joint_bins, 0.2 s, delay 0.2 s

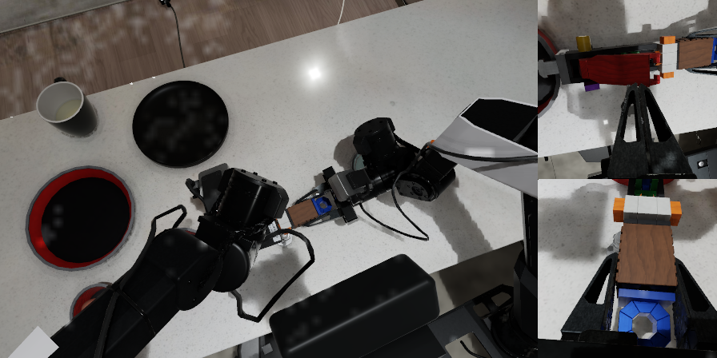R joints 19 115 -39 -42 59 -49, 304 -77 52, 3 95 -33, 100 -3 0, 36. L joints -56 107 -91 42 23 -43, 300 35 153, 31 -23 -92, -11 -97 21, 0. Camera 186 51 718, 29 -13 -95, -41 -91 0

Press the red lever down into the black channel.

128 128 128 129 127 128 0 128 132 130 122 129 128 0
